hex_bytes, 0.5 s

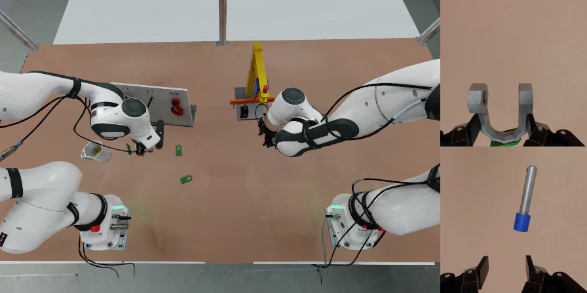R 193 876 369, -8 100 -1, 29 1 -96, 52. L -374 881 338, -28 96 -1, 6 1 -100, 60. Camera 935, -1 93 36, 100 1 0

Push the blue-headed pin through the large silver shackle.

8CF7EC7C0813851919686800800800800800800C3F
